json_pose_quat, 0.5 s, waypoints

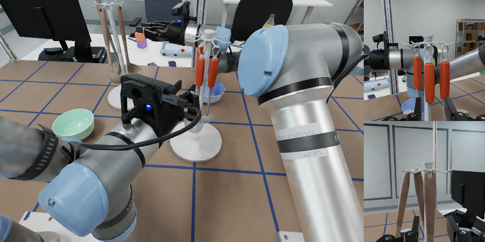R 685 224 348, 24 97 2, 97 -24 0, 36. L 320 42 346, 92 -38 -9, -38 -92 0, 30. Camera -35 30 598, 70 4 -71, 7 -100 2
{"right": {"position": [0.685, 0.224, 0.348], "rotation": [0.440, -0.551, -0.432, -0.562], "gripper": 0.036}, "left": {"position": [0.320, 0.042, 0.346], "rotation": [0.131, 0.724, -0.146, 0.662], "gripper": 0.030}}

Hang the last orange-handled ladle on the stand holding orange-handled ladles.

{"right": {"position": [0.685, 0.224, 0.349]}, "left": {"position": [0.318, 0.042, 0.346], "rotation": [0.131, 0.724, -0.145, 0.661]}}
